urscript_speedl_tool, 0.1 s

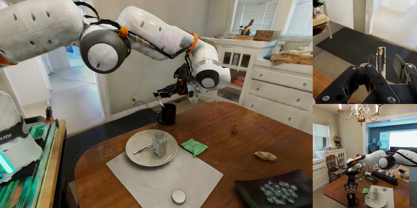R 4 315 741, -87 34 35, 37 0 93, 36. Camera 485, -1 46 89, 100 2 0

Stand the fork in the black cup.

speedl(in_tool([0.037, -0.093, -0.068, 0.10, -0.25, -0.16]), a=5)
rq_move(148)
